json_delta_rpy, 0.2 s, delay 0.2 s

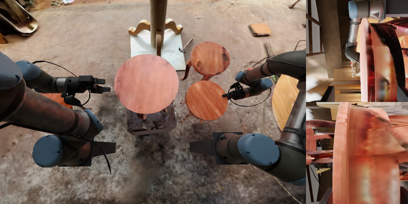R 351 -503 411, -18 98 -1, 0 -1 -100, 87. L 281 208 819, -4 -100 -2, 0 2 -100, 87. Camera 16 6 1428, 29 -1 -96, -1 -100 0

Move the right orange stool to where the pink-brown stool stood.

{"right": {"position": {"x": 0.1, "y": -0.4, "z": 0.3}, "rotation": {"roll": 0.0, "pitch": -0.2, "yaw": 0.0}, "grip": 0.38}}
